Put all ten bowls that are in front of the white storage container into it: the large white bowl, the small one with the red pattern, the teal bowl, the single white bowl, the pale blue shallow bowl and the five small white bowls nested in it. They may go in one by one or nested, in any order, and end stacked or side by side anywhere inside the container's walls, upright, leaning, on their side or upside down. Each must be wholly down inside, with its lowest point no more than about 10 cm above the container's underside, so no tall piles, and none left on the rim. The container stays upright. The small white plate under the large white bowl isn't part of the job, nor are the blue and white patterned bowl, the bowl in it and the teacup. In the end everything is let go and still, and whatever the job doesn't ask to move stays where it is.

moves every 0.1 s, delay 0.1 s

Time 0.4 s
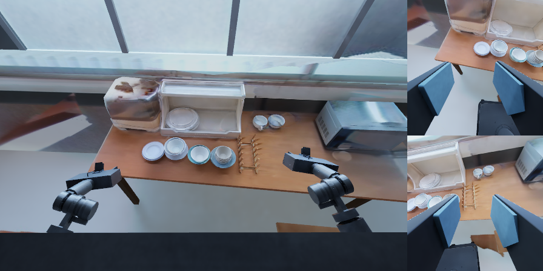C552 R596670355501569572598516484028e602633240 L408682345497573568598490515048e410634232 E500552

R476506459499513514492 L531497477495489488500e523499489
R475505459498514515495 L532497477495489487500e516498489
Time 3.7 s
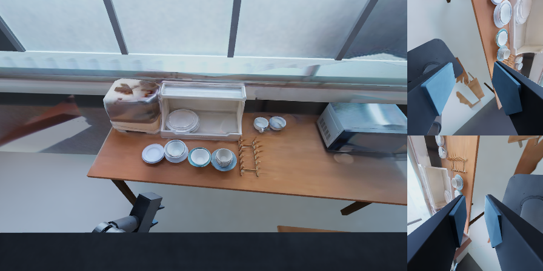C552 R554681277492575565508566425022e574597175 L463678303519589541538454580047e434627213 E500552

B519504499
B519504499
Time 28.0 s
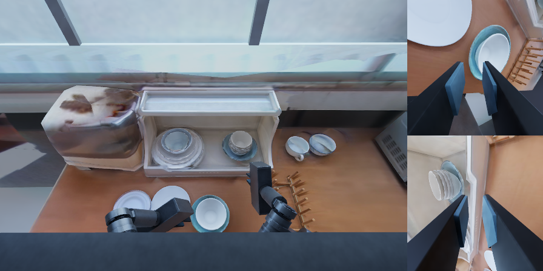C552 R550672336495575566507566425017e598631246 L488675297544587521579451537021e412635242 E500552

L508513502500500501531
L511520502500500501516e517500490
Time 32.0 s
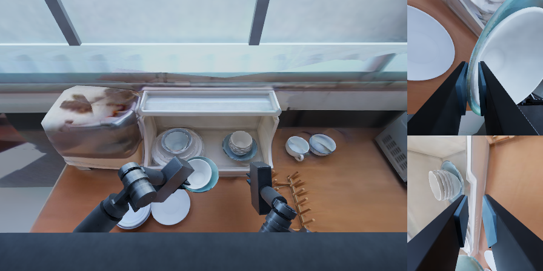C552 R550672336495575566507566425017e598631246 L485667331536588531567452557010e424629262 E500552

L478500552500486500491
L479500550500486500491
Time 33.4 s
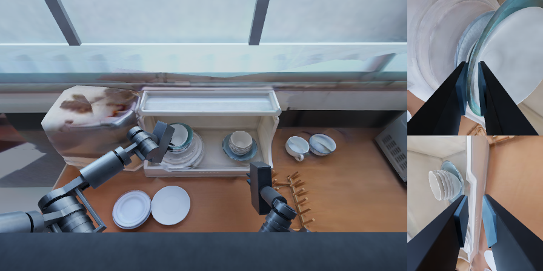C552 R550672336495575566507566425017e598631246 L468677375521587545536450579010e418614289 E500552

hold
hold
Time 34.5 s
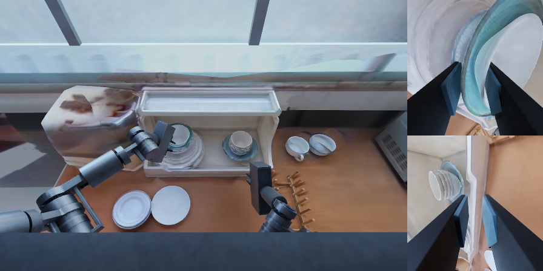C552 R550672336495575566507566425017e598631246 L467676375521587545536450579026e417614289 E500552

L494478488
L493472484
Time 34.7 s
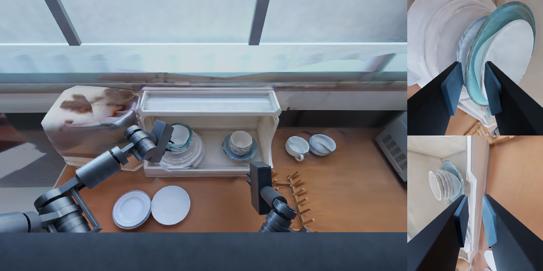C552 R550672336495575566507566425017e598631246 L465671372521587545536451579026e415615288 E500552

L490474471e480510489
L488478459e478515481
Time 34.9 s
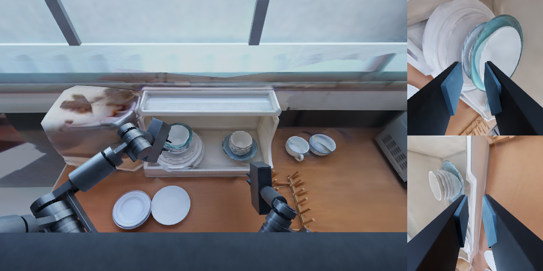C552 R550672336495575566507566425017e598631246 L464665366521587545536450579026e411618285 E500552

L488489456
L489495456
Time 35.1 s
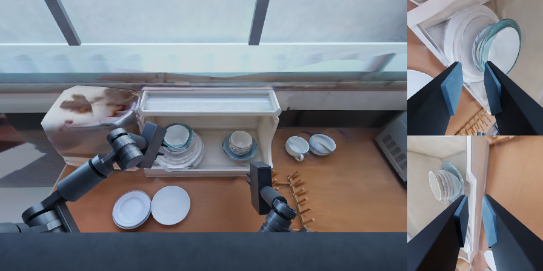C552 R550672336495575566507566425017e598631246 L461662357521587545536450579026e407621280 E500552

L491498462
L493499470
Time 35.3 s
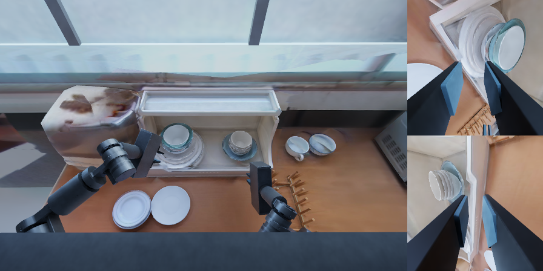C552 R550672336495575566507566425017e598631246 L459661348521587545537450579026e404625275 E500552

L496499484
L499500497e505503496
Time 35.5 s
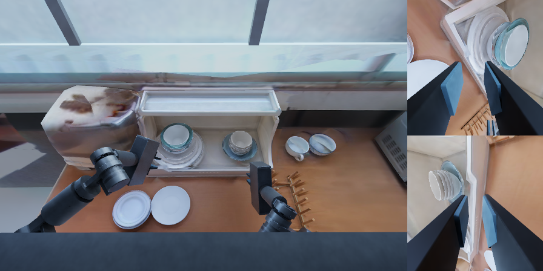C552 R550672336495575566507566425017e598631246 L458661344521587544537451579026e403626272 E500552

Le506502498
hold
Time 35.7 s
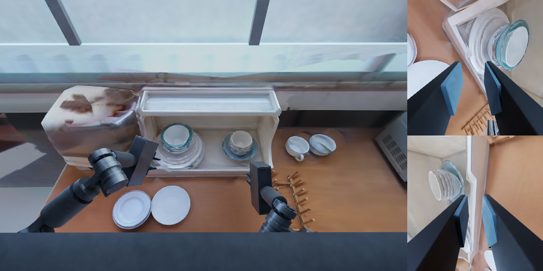C552 R550672336495575566507566425017e598631246 L457661345521587545536450579026e404626271 E500552

hold
hold
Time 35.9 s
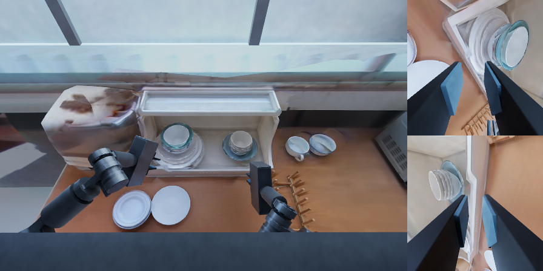C552 R550672336495575566507566425017e598631246 L457661344521587545536450579026e404626271 E500552

hold
hold
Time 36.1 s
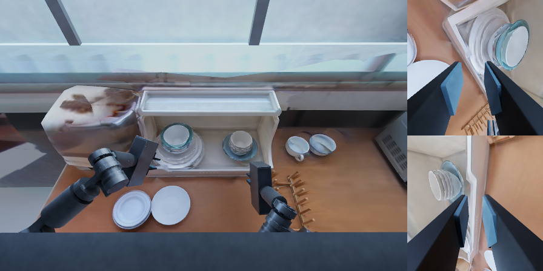C552 R550672336495575566507566425017e598631246 L457661344521587545536450579026e404626271 E500552

hold
hold
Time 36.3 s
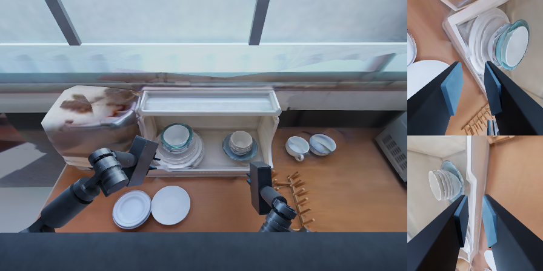C552 R550672336495575566507566425017e598631246 L457661344521587545536450579026e404626271 E500552

hold
hold
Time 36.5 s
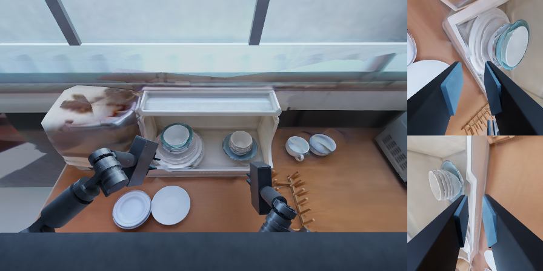C552 R550672336495575566507566425017e598631246 L457661344521587545536450579026e404626271 E500552

hold
hold
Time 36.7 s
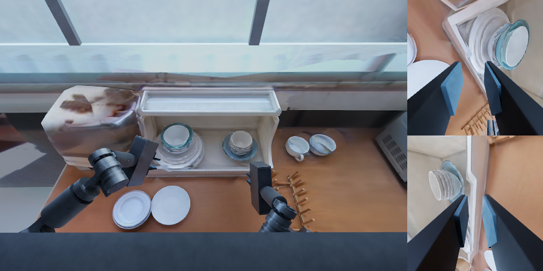C552 R550672336495575566507566425017e598631246 L457661344521587545536450579026e404626271 E500552

hold
hold
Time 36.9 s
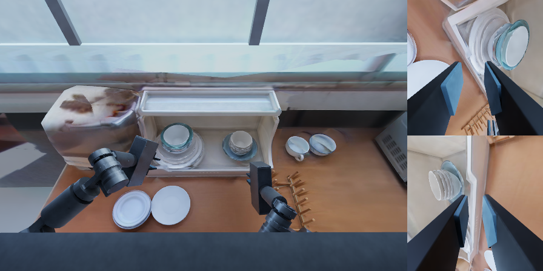C552 R550672336495575566507566425017e598631246 L457661344521587545536450579026e404626271 E500552

done
